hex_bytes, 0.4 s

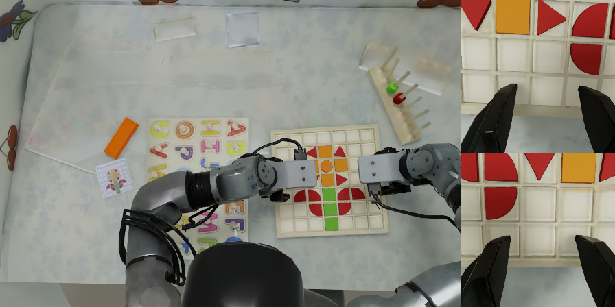R 206 859 105, -38 93 -2, -4 1 100, 52. L 26 859 92, 37 93 0, 4 -2 -100, 51. Camera 876, -10 98 18, 100 10 0

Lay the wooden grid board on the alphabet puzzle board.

8138197ED7E98137F76ED8067F77F67E98028006ED
